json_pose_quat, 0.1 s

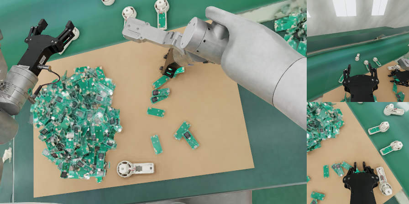R 435 -10 19, 20 53 -82, 96 -28 6, 26. L 458 210 199, 95 -16 -29, -15 -99 3, 71. Camera 147 -198 701, 24 29 -93, 8 -96 -28
{"right": {"position": [0.435, -0.010, 0.019], "rotation": [0.155, -0.761, -0.578, -0.252], "gripper": 0.026}, "left": {"position": [0.458, 0.210, 0.199], "rotation": [0.057, 0.801, -0.054, 0.594], "gripper": 0.071}}

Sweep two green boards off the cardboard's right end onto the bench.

{"right": {"position": [0.424, -0.054, 0.015], "rotation": [0.157, -0.760, -0.580, -0.249], "gripper": 0.025}}
